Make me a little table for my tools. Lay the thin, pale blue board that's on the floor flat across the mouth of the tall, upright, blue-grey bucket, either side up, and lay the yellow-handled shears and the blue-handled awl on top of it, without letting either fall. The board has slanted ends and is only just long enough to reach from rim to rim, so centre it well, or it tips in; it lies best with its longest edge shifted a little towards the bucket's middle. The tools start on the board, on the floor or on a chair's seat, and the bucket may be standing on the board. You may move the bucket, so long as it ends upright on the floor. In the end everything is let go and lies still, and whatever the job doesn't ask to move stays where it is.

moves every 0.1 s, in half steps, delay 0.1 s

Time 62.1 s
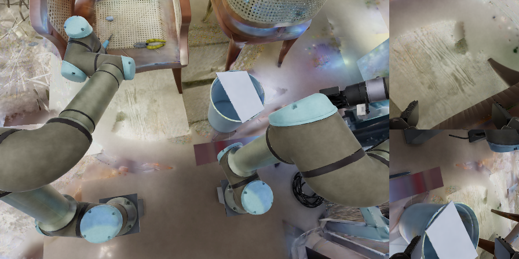C573 R626683332436577506424436509088 L419722380502600505409500541088

R503492487 L497486526
R504492488500504500500 L496486527
R504492488500504500500 L496486530
R504490488 L495486529499500502500
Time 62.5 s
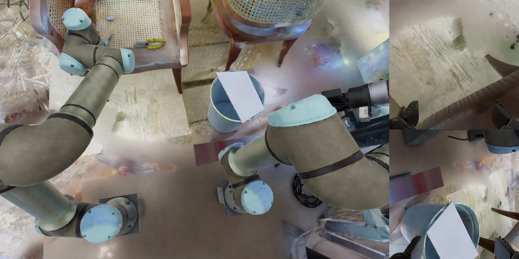C573 R627682329437577508424436510088 L418719385502600505409500541088

R503492487500504500500 L496486527
R503492487500504500500 L495486529
R504490485 L496486527
R503492487500504500500 L496486527497502500500
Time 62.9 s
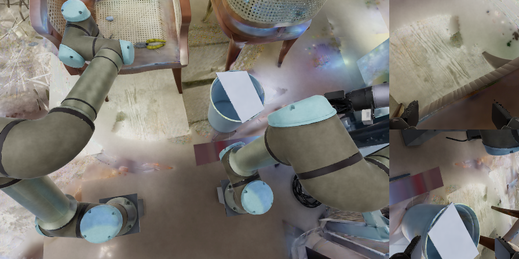C573 R628681327437577509424436512088 L418716390502600505409500541088

R503492487 L496488527
R504492488500504500500 L495488529
R503492487501504498500 L495488529
R504490488 L495488529
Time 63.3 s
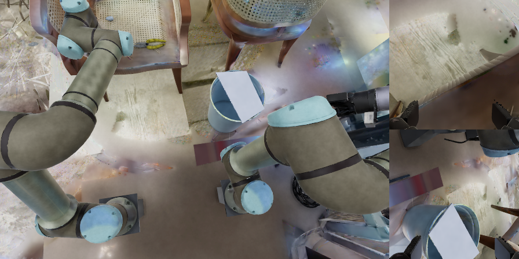C573 R629680325437577510424436514088 L417714395502600503409500542088

R503492487500504500500 L495488529
R504492488 L495488529
R504492485500506500500 L495488529
R504490488 L496490527
